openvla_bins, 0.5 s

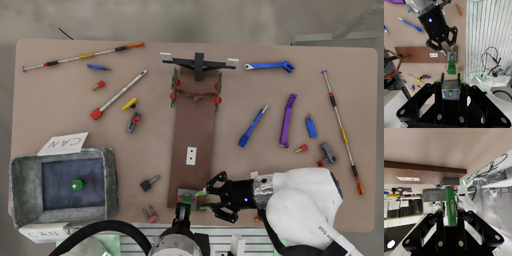R 30 204 736, -82 24 52, 27 96 -3, 34. L -23 213 577, 3 2 100, -13 99 -1, 42. Camera 852, -2 -2 -100

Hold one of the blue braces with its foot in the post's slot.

144 110 128 159 170 106 101 82 113 129 130 131 80 123
